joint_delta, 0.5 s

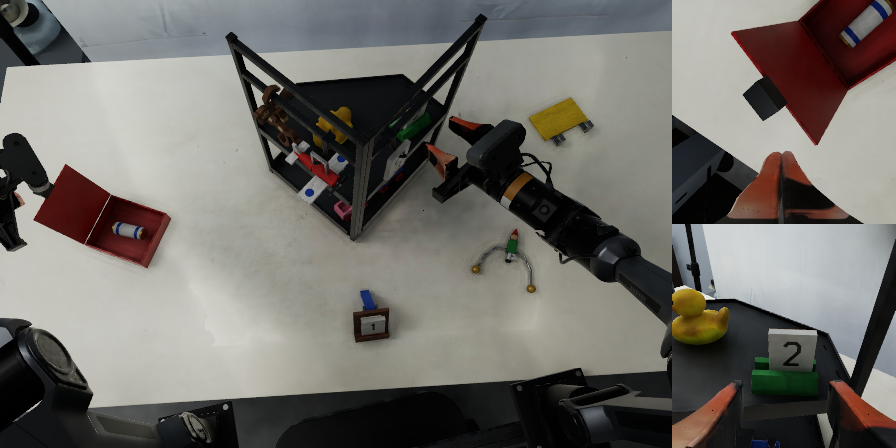R joints 3 95 -42 -45 -38 29, 415 -128 220, 78 57 -27, 59 -81 0, 56. L joints 30 106 -95 -2 63 96, 374 535 193, 26 14 -95, -85 -43 -30, 0. Camera 73 59 874, 31 -2 -95, -8 -100 -1

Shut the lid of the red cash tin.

R497495506508493496501
